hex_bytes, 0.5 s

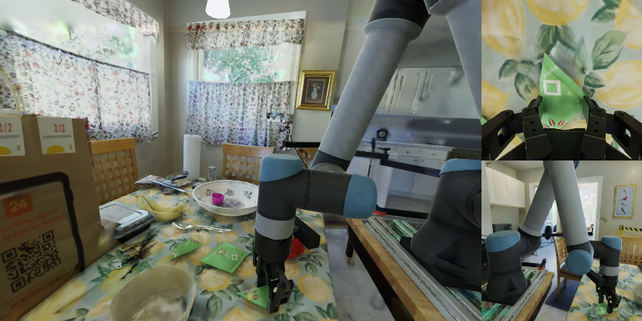R 81 366 351, 0 100 0, 33 0 -95, 48. Camera 395, 1 21 98, 100 -7 0

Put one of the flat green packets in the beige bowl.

43C7AD4668067F05EF931
